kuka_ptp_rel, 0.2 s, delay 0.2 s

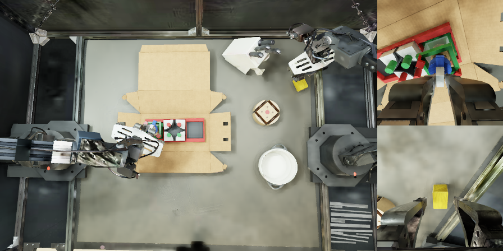R joints -66 3 33 -2 61 3, 259 -350 52, -13 -6 -99, 40 -92 1, 44. L joints -4 -4 39 28 52 92, 71 151 87, 34 -14 -93, 35 94 -2, 10. Camera 4 4 860, 10 3 -99, 2 -100 -3

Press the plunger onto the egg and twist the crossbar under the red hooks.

R: GRIP(44.1)
L: PTP_REL {A1 -0.65, A2 2.04, A3 -1.90, A4 0.34, A5 1.81, A6 -7.48}
L: GRIP(0.0)
